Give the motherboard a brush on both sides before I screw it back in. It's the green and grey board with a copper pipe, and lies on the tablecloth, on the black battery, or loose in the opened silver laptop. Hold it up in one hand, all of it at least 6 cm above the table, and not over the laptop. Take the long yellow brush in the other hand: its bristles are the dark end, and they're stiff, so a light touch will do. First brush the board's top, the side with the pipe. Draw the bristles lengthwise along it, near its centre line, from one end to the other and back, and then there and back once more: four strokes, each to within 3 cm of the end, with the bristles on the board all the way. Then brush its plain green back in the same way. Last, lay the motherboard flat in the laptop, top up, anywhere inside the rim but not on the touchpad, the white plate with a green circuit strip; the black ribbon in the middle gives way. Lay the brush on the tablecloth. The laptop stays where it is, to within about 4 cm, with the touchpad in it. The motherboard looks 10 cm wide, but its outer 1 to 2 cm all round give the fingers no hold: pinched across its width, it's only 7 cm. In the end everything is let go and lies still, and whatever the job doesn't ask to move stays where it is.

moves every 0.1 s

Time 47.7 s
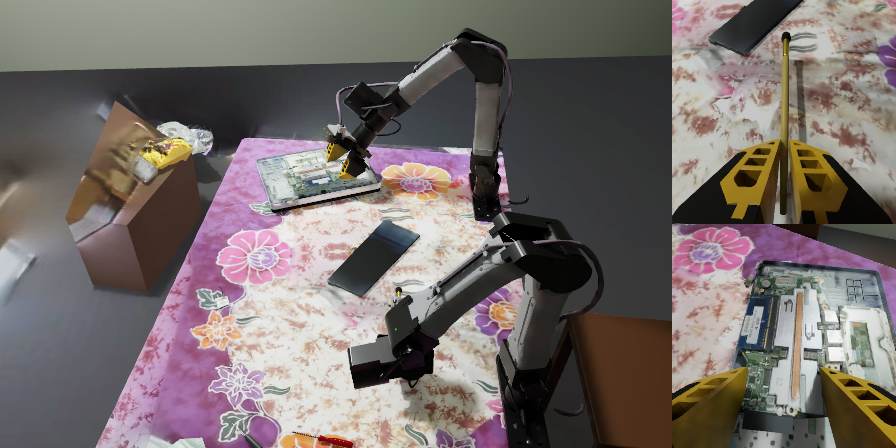C540 R502724569435571474460497591068 L534727426503571570600501495007

L502500501
L502500501
hold
L502500501
R499504499 L502506501
R499509500499501499490 L503511501500500498494
R500515500 L503515501
R503519499 L503515501
R504518499 L502513501
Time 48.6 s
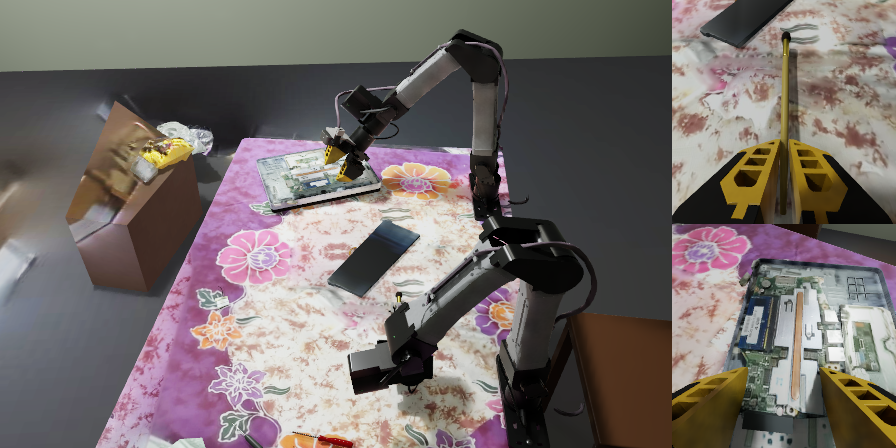C540 R501726569434570473460497592068 L535731427503571570600501494007

R504517499 L502511501
R504513499 L502509500
R504511499 L502507500
R504508499 L502504500
R503507499 L501503500
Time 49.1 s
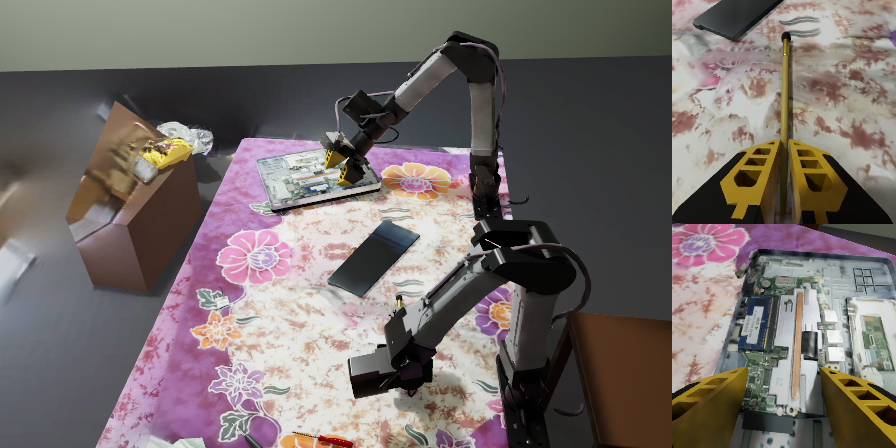C540 R501730569434571473460498592068 L535734427504571571600500494007

R504507499499501498516 L501502500500500499524
R504507499499501498516 L501502500500500499524
R504507499500501498514 L501502500500500499516
R506508499
R506509500500501497500
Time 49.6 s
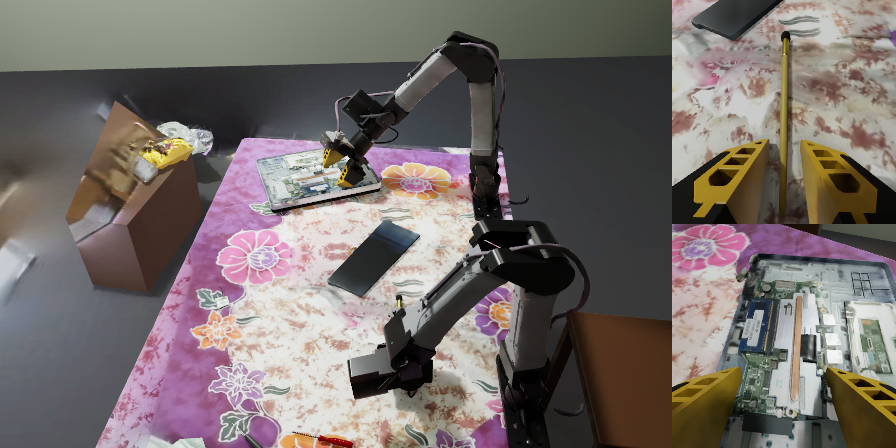C540 R500729569433570473460498592083 L535734427504571571600500494029

R506509500500501497500
R506504500500501497500 L500496500
R506500500500501497500 L500492499
R506488500500501497500 L498480499
R504474501 L497468499
R503456504 L489454494499500506500
R501442507503501503500 L485446490498500508500
